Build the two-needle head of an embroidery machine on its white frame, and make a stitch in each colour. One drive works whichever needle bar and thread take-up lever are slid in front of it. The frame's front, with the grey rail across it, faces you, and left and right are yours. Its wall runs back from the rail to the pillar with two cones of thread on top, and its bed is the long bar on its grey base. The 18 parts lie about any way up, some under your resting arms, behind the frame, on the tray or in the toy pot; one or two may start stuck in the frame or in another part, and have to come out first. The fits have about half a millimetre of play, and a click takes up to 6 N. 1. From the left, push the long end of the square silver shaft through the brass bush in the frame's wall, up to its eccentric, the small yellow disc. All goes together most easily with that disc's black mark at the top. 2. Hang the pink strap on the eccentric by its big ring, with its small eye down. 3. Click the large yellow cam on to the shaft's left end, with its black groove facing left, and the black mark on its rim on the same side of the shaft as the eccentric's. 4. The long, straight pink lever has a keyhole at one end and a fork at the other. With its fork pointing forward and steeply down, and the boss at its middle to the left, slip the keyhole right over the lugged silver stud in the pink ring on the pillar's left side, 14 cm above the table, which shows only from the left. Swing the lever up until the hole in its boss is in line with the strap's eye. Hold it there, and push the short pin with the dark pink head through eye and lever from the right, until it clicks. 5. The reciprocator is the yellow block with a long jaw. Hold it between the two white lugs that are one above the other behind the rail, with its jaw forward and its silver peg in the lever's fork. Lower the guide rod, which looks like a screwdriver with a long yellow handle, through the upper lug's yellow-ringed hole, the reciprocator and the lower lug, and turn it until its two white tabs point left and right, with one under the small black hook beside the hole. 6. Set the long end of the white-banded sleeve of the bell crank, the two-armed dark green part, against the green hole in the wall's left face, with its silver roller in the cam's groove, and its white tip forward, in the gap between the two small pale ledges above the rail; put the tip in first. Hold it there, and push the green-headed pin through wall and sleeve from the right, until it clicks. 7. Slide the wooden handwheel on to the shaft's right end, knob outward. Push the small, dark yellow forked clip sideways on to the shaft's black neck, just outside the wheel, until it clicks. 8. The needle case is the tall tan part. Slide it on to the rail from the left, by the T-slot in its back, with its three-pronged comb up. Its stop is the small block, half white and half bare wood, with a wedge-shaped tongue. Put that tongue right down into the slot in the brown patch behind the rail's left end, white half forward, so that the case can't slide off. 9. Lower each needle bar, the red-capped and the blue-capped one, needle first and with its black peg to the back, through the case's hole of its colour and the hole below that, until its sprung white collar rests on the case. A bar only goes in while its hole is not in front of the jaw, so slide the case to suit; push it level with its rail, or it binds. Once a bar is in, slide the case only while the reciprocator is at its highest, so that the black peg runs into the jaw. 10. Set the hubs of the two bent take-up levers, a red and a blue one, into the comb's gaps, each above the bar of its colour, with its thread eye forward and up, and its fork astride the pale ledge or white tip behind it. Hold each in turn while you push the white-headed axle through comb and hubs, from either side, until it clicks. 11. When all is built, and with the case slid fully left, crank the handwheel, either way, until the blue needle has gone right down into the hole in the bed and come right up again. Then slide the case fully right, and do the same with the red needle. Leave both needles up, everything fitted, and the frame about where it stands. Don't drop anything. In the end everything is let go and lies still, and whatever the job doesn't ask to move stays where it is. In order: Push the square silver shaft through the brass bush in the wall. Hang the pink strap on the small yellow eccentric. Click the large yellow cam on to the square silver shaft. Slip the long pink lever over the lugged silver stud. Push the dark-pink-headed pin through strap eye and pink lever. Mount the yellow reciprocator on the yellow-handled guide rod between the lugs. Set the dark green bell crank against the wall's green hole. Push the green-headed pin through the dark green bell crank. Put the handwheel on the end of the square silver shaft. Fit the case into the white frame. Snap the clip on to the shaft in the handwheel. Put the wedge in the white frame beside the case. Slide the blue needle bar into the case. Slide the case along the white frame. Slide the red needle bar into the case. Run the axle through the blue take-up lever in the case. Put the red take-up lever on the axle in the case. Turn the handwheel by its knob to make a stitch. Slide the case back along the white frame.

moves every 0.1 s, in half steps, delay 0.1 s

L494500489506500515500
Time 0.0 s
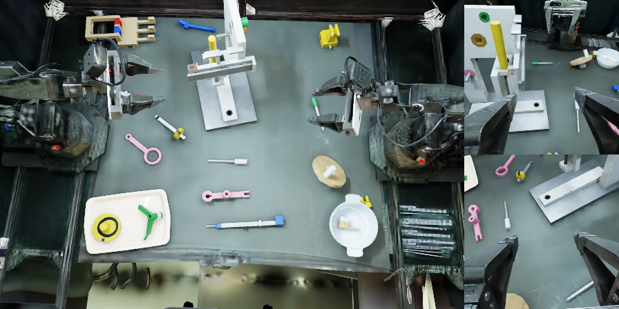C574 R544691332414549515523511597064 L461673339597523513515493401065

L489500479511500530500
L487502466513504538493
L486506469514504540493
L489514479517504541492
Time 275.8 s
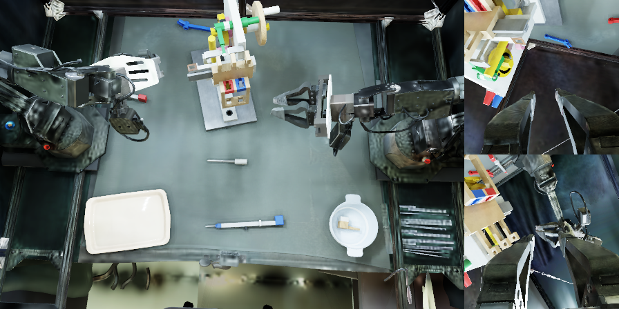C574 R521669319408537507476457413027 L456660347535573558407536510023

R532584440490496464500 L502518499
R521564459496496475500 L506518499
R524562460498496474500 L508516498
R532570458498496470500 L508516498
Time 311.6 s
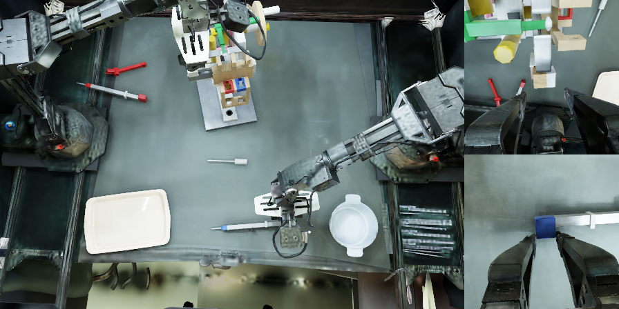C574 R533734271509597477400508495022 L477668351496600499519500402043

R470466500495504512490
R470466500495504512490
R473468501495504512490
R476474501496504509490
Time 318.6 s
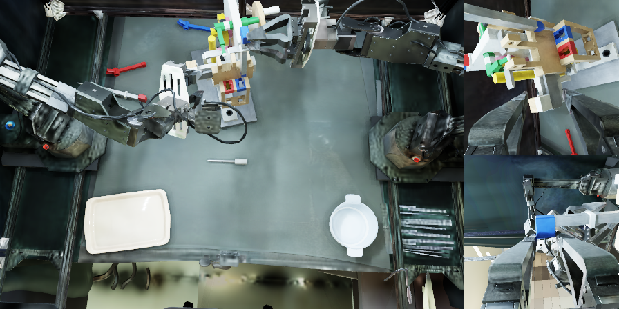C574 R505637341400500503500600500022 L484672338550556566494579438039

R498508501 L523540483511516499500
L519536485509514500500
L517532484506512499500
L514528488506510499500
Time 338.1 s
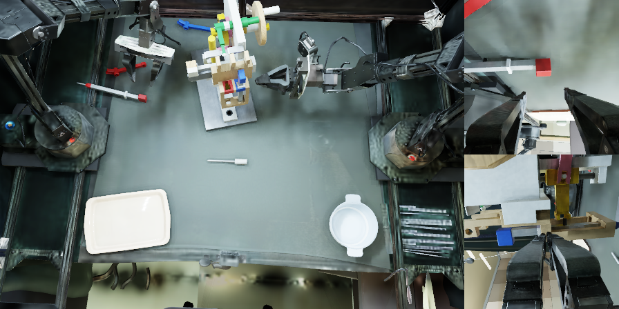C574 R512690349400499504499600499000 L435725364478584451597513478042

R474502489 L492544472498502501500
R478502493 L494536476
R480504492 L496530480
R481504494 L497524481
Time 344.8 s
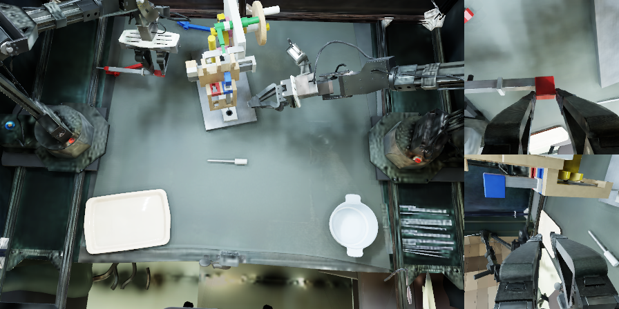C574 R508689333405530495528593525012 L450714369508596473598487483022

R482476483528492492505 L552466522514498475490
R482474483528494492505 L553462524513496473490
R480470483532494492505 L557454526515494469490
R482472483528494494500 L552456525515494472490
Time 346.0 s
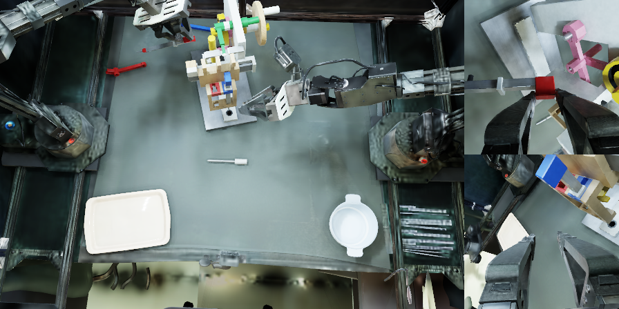C574 R503682328411544511539563567028 L473690381553585498584447488022

R485478488531498495505 L540430524515492472490
R484482486531500495500 L537428523515492472490
R484488491529502496500 L537420523514492470490
R484492491529502496500 L534422521512492471490
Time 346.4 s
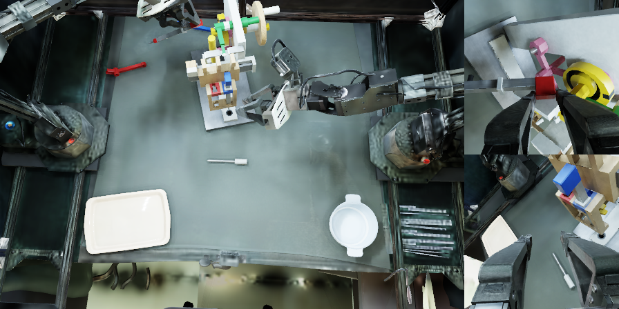C574 R502680328413545519542550576032 L478680384564576506576437488022

R485494492531502495500 L530418523514492470490
R486496494532504497500 L527416522514490470490
R486496494530506498500 L525414521515490472490
R488498495530506498500 L520412521515490472490
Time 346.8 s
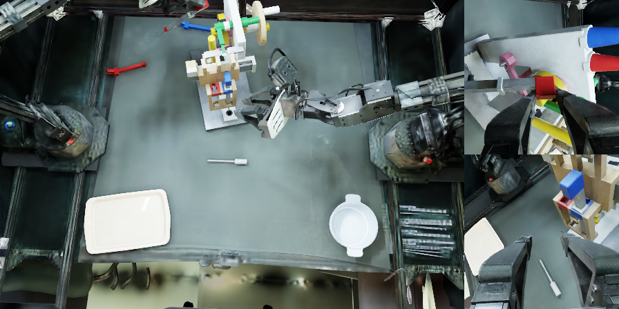C574 R502681328415543530546532583032 L482665387576563515565425488022

R489500497531508499500 L519410519514492470490
R490502498530508500500 L518410517512492471490
R493506499530508502500 L514410518512490471490
R496510500530508502500 L509406518512490471490
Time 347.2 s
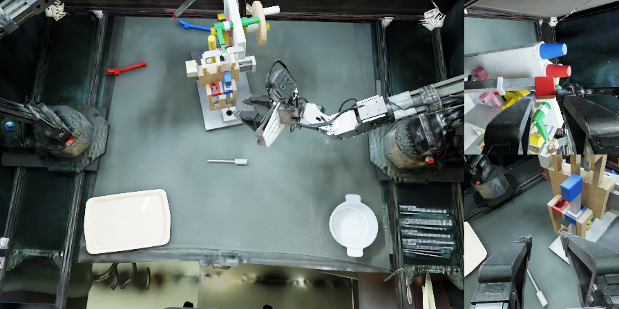C574 R501681329417538542551518584032 L485652389584549523553416486022

R498514501530508502500 L507406517511490469490
R501518502530508505500 L507404514512490471490
R504520503531508506500 L507406512515490472490
R506520503532508508500 L506404511515492472490
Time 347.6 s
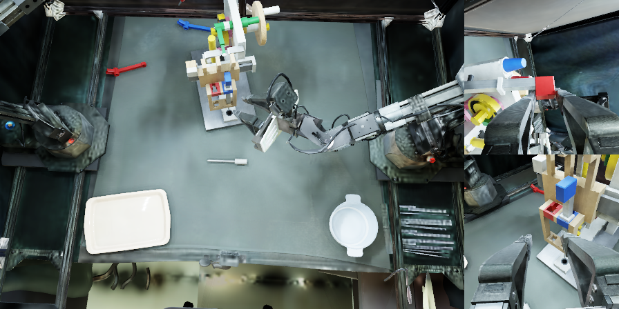C574 R502684331420528553556506582032 L485637390589533530539409484022

R504514498522504507500 L506432506509494479490
R507514496521502509500 L512434501513498482490
R510518497521502514500 L519426497517498480490
R514524497525500516500 L523412492521498475490
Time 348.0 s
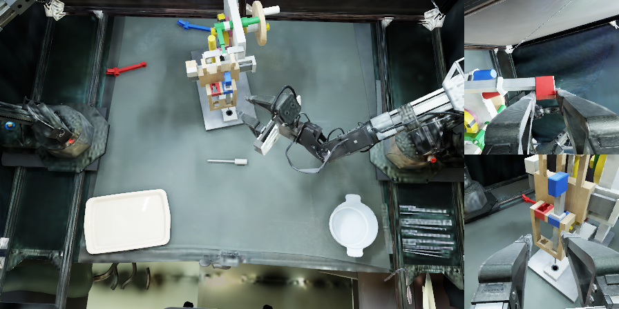C574 R504687332421517559560500580032 L487625390592521533528406480022

R508514494518498513500 L517434493516500483490
R502506490512496505500 L519436490517500484490
R497502490506496503500 L526432489518500483490
R497502490 L533420480523500479490
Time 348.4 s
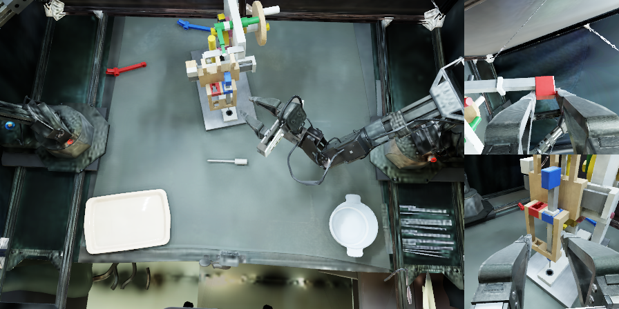C574 R505689333420509560560497580032 L489613387594508534518406471022

R497502490 L527448490517500484490
R497502490 L529448487513498482490
R498502492 L537444485511496478490
R497502495 L542436478512496476490
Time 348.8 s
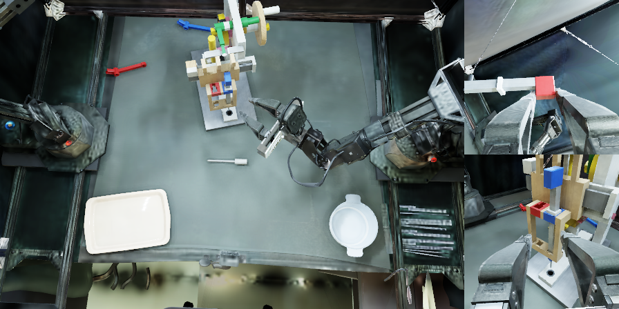C574 R505689332420508559559496581032 L494603383594494534507407464022

L552442470504492469490
L556444468496488463490
L542466478496490475490
L538480478490488476490
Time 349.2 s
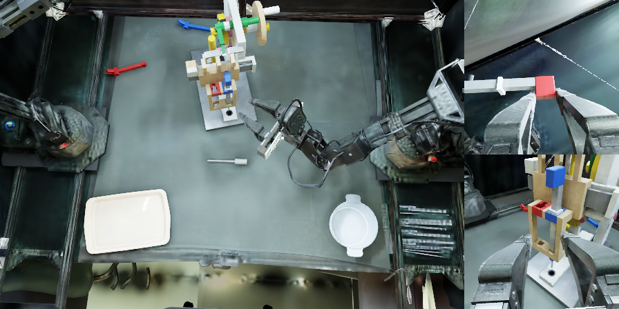C574 R505689332420508559559496581032 L502594376590477537490407465022

L538486478486482473490
L541496462479478473490
L541506449477478474490
L530526446475474479490
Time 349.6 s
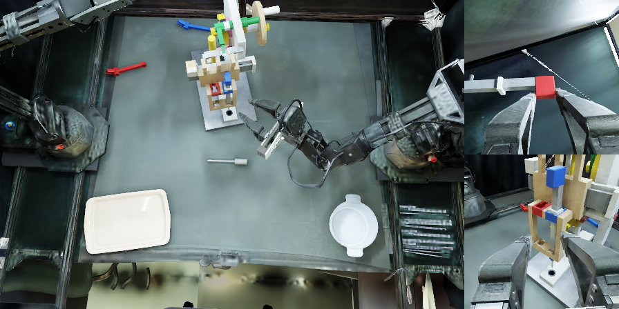C574 R505689332419508559559496581032 L508592370581468549478406476022

L522538443473470483490
L509548441474470489490
L500552441478472493490
L498548449483476498490
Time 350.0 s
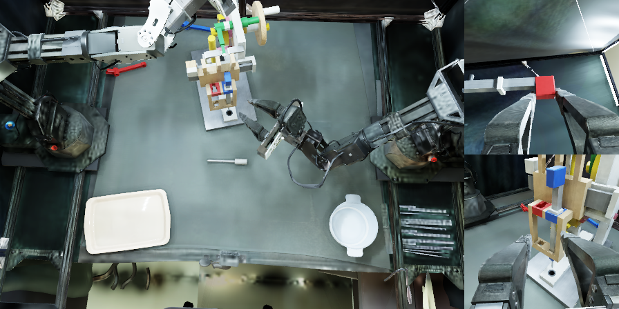C574 R505689332419508559559496581032 L510600360569472567472405489022

L492548450488476502490
L485550449487478505490
L483554443488478507490
L490536460494484506490
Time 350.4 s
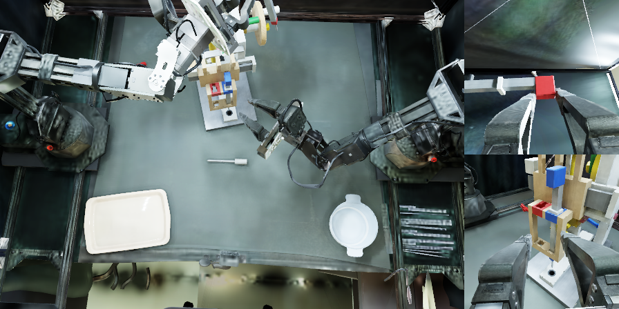C574 R505689332419508559559496581032 L509608352561479576473404496022

L488538461495486507490
L481542456496484509490
L477552444495482512490
L485534454498490508490
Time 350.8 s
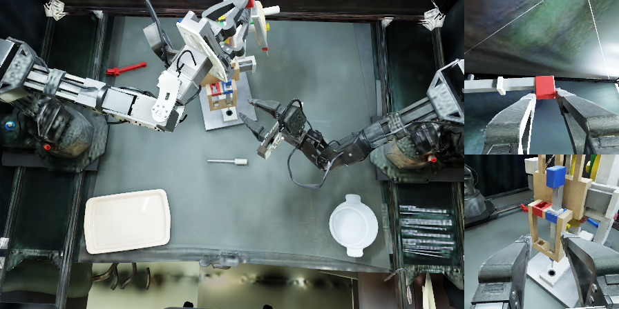C574 R505689332419508559559496581032 L505617343554487583477403501022

L482536457498490510490
L476542459499486512490
L470552448499484514490
L479536457501490511490
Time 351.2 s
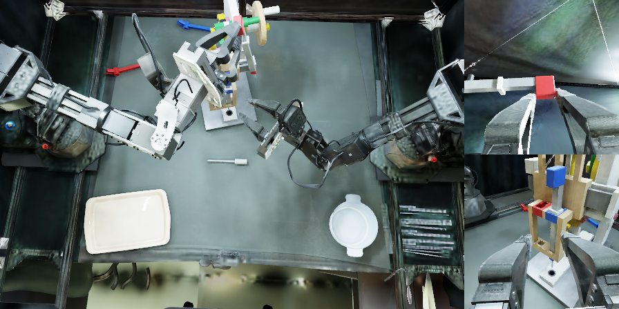C574 R505689332419508559559496581032 L501624335549494587481402503022

L471540475501486515490
L461548491501480520490
L460550494504480520490
L470544507505486518490
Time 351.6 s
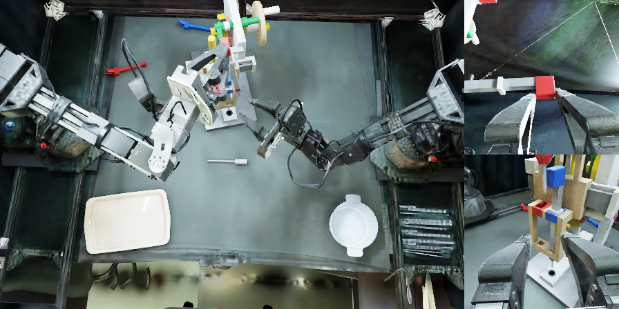C574 R505689332419508559559496581032 L495631332541499591488401505022

L475534522507488517490
L479526534506488515490
L483514532504490512490
L486508533505492509490
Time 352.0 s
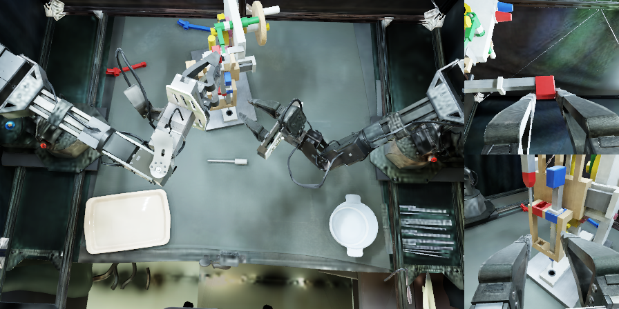C574 R505689332419508559559496581032 L492636335537501593495400504022

L486506530504492507490
L488506529504492507490
L489504526506494506490
L489504526506494506490
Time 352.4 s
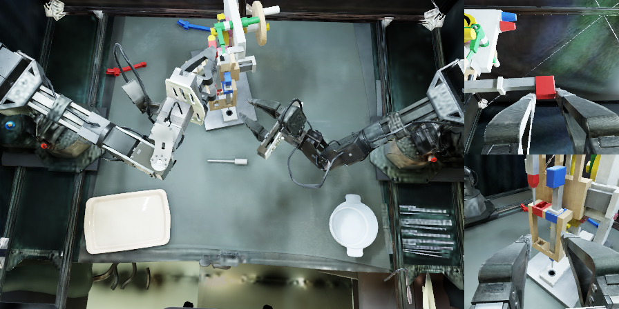C574 R505689332419508559559496581032 L491638338535502594497400504022

L489504526506494506490
L491504525504494507490
L493502517505496504490
L496500514505496504490
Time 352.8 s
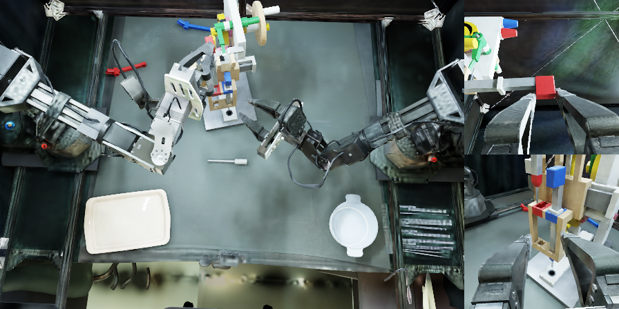C574 R505689332419508559559496581032 L489639340533503594498400504022

L497500511505496504490
L497498511505496504490
L497498511505496504490
L496500509505496504490
L498498508
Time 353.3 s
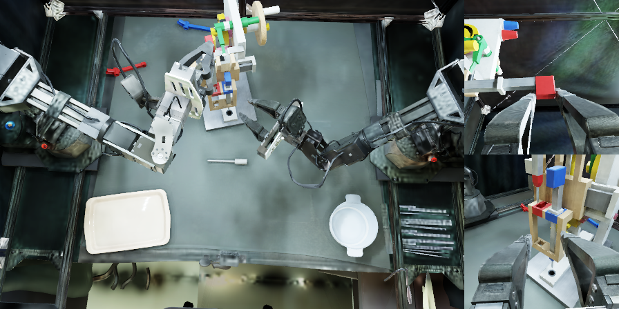C574 R505689332419508559559496581032 L489639341532502595499400503022

L500500504
hold
hold
hold
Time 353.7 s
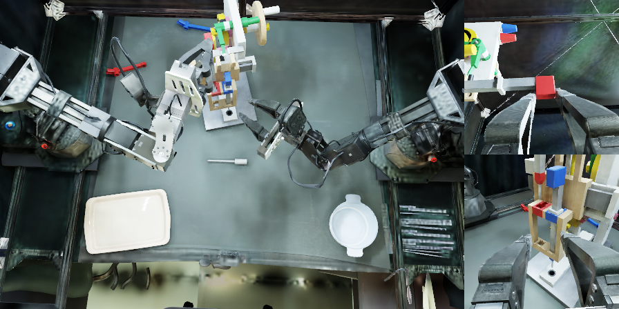C574 R505689332419508559559496581033 L489638341531501595500400502022

hold
L502516499
L502528499500502500490
L500536500
L500536500499504498490
L500526500
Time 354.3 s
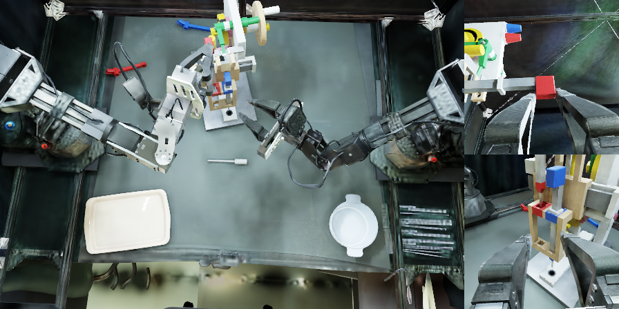C574 R505689332419508559559496581033 L489643342532501595500400501022

L500520500
L499514498
L499514498
L500514500
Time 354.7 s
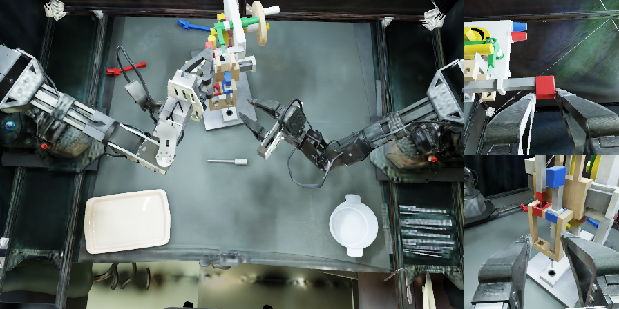C574 R505689332419508559559496581033 L489646342533501594500400501022

L501514497
L501512497
L501514497
L501514497
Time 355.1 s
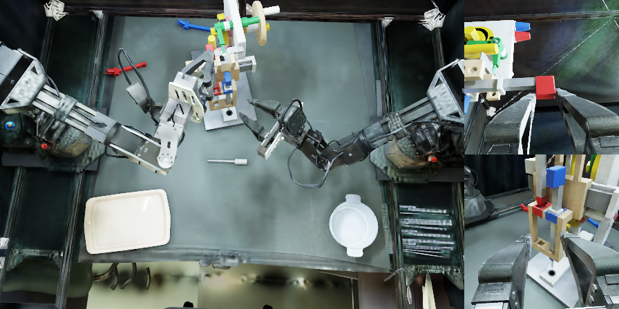C574 R505689332419508559559496581033 L489648342533501594500400501022

L501516497
L499516498
L499514498
L500510500
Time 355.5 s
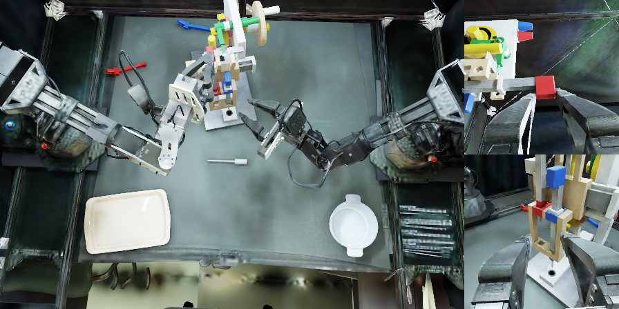C574 R505689332419508559559496581033 L489649341533500594500400500022

L501510502
L501510502
L500510500
L500510500
L500510500
L501508502
